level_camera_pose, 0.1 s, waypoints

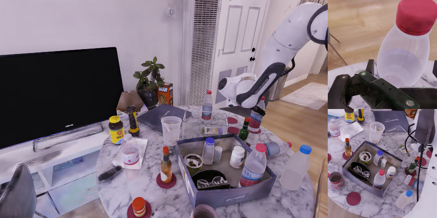R 567 463 848, 79 58 19, 24 -1 -97, 88. Camera 600, -1 46 89, 100 2 0
R642616462579558519524499403088

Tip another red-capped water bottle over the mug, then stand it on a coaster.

R631607457579558520524499403088
